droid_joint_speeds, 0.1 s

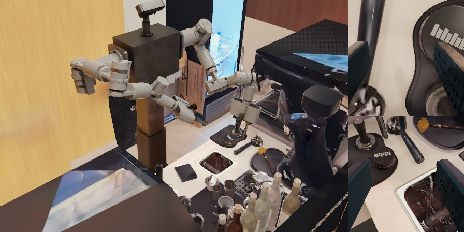R joints 8 89 -20 -103 34 38 80, 394 37 232, 41 71 -57, 87 -50 0, 48. L joints 35 101 -69 -68 -23 115 51, 481 242 94, 3 -20 -98, -99 -11 -1, 48. Torso joints 340. Base. Camera 1412 -1075 1282, -62 55 -56, 67 75 0

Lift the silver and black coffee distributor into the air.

[0.00, 0.00, 0.00, 0.00, 0.00, 0.00, 0.00, 0.49, 0.29, -0.20, 0.39, -0.85, -0.51, 0.19, -0.89, 0.48, 0.000, 0.000, 0.000, 0.00]
